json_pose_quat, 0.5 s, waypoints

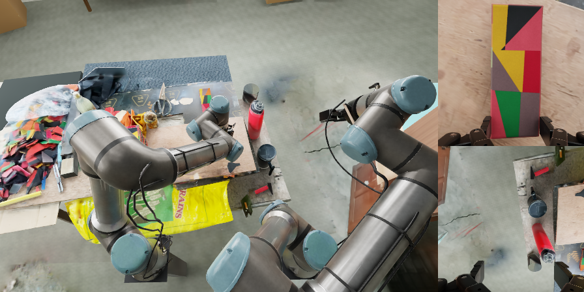R 371 -366 424, 46 0 -89, 1 100 1, 87. L 495 14 53, -1 0 -100, 44 -90 -1, 63. Camera -83 24 1046, 50 -1 -86, -2 -100 0
{"right": {"position": [0.371, -0.366, 0.424], "rotation": [0.236, 0.008, 0.972, 0.004], "gripper": 0.087}, "left": {"position": [0.495, 0.014, 0.053], "rotation": [0.003, -0.975, -0.224, 0.004], "gripper": 0.063}}

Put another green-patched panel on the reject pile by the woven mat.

{"right": {"gripper": 0.088}, "left": {"position": [0.497, 0.014, 0.057], "rotation": [0.002, -0.974, -0.225, 0.003], "gripper": 0.054}}
